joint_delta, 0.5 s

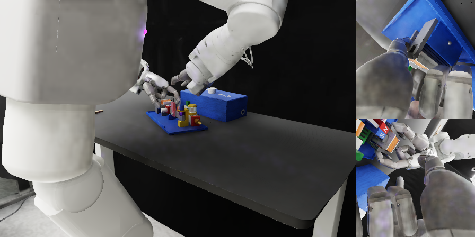R joints 70 -45 -10 96 -61 -19 -6, 416 6 138, -12 83 -55, -97 3 24, 46, tips -46 -72 198, -43 -127 198, -19 -80 97, 0 -82 92, 20 -87 81. L joints 83 -35 -38 68 -75 -19 26, 422 79 45, -26 -51 -82, 89 -45 0, 59, tips -50 68 199, -49 137 200, -17 78 100, 1 80 93, 21 82 84. Camera -416 -699 347, 73 62 -30, 65 -76 0

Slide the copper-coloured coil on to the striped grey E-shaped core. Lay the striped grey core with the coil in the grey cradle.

R500500500500500500500502t500500500i500500500m500500500l500500500 L496502501495501499501502t500500500i500500500r500500500
